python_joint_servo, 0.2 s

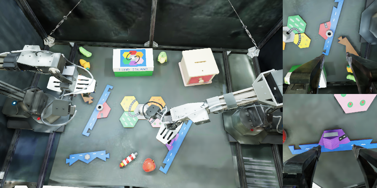R joints 11 11 16 2 65 45, -86 -105 83, -3 -3 -100, 83 -56 -1, 58. L joints -1 -27 22 -1 94 90, 1 249 250, 0 0 -100, 3 100 0, 40. Camera -271 19 890, 41 1 -91, 5 -100 1
right.servo_j([0.185, 0.190, 0.271, 0.041, 1.127, 0.779])
right.gripper.move(0.058)
left.servo_j([-0.013, -0.470, 0.380, -0.015, 1.643, 1.570])
left.gripper.move(0.040)

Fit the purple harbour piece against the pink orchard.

right.servo_j([0.222, 0.162, 0.291, 0.028, 1.120, 0.780])
right.gripper.move(0.059)
